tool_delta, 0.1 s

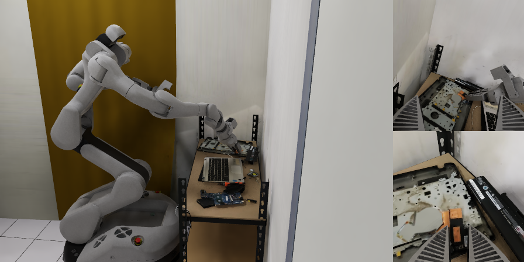R 228 819 1923, 43 75 50, 76 -1 -65, 27. L -37 609 2043, 92 38 -11, 2 -32 -95, 118. Camera 845, 0 34 94, 100 0 0

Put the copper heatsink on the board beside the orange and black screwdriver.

R497498501500499500491
